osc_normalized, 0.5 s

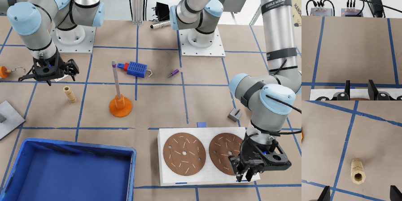R 415 -293 153, -1 0 -100, 25 -97 0, 88. L 783 358 148, 50 1 -87, 1 -100 0, 30. Camera 878 10 813, -50 6 -86, 2 100 6

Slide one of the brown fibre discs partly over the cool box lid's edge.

[0.002, -0.002, 0.003, 0.000, 0.000, 0.000, -1.00, 0.000, 0.000, 0.000, 0.000, 0.000, 0.000, 0.31]
